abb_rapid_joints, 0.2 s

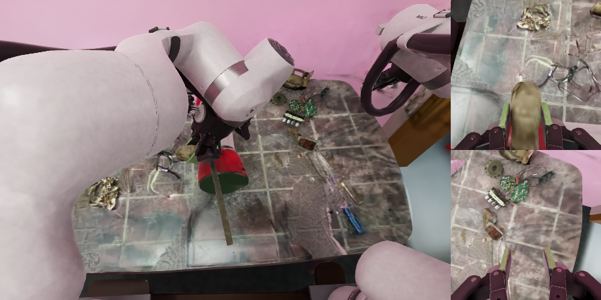R joints -45 -13 31 -139 32 142 -54, 531 -425 275, 36 13 -92, 33 -95 -1, 45. L joints 104 -13 -147 -115 13 99 -145, 383 65 217, -10 54 -84, 99 17 0, 41. Camera 5 9 855, 51 -4 -86, -5 -100 1
T_ROB_R: MoveAbsJ [-44.5,-13.0,30.7,-138.5,32.2,142.1,-53.6], vmax, fine, tool0;
T_ROB_R: g_MoveTo 45.3;
T_ROB_L: MoveAbsJ [104.3,-13.0,-147.0,-115.3,12.6,99.0,-144.8], vmax, fine, tool0;
T_ROB_L: g_MoveTo 41.3;

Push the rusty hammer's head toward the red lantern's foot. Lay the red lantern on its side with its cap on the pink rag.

T_ROB_R: MoveAbsJ [-44.5,-16.6,25.5,-140.4,35.6,139.6,-61.6], vmax, fine, tool0;
T_ROB_R: g_MoveTo 45.8;
T_ROB_L: MoveAbsJ [103.5,-20.3,-148.5,-106.4,9.7,94.9,-144.4], vmax, fine, tool0;
T_ROB_L: g_MoveTo 0.9;
